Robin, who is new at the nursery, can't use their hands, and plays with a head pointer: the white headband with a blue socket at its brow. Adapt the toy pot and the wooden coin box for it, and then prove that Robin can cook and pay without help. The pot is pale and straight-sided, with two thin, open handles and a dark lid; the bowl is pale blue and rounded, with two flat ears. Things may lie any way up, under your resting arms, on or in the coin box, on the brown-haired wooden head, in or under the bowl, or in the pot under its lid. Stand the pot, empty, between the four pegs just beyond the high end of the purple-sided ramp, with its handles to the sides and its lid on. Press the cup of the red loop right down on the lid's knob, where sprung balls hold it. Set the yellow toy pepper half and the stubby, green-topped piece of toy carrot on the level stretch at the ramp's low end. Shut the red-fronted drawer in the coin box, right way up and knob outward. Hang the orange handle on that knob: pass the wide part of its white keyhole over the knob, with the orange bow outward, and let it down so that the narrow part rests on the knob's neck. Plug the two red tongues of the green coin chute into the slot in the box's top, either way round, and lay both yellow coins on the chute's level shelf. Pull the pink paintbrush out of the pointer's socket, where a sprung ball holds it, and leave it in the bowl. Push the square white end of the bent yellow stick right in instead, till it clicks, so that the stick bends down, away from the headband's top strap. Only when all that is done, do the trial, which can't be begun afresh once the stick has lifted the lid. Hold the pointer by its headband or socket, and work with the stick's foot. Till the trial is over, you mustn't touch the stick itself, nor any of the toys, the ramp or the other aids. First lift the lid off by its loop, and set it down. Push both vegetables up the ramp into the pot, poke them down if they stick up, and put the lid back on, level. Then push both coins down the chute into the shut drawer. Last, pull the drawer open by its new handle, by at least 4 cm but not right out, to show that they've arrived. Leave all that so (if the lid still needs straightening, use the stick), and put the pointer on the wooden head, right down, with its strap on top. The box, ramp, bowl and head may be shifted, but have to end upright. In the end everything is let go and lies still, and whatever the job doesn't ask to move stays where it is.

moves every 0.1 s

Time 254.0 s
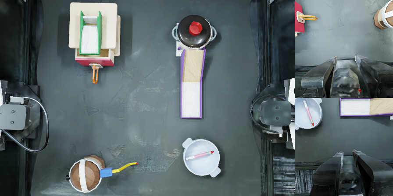C586 R575653250466594500501500600015 L429653250535594499499500400033

hold
hold
hold
hold
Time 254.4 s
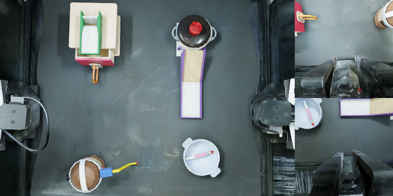C586 R575653250466594500501500600015 L429654250535594499499500400033

hold
hold
hold
hold
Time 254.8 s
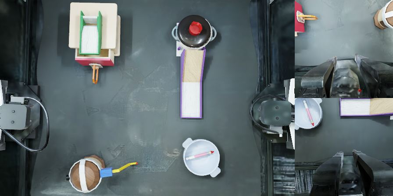C586 R575653250466594500501500600015 L429654250535594499499500400033

hold
hold
hold
hold
